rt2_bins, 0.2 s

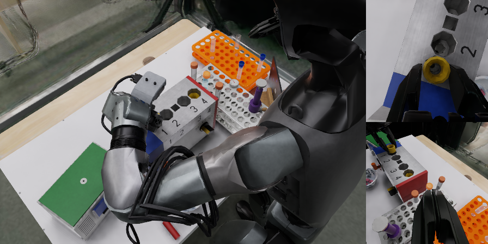R 252 -169 259, 50 76 -41, 83 -56 -2, 0. L 281 123 158, 15 -50 -85, -95 -30 1, 30. Camera -75 345 773, 41 -36 -84, -66 -75 0

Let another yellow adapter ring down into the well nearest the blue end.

0 128 128 128 128 128 128 255 128 128 126 128 128 128 182
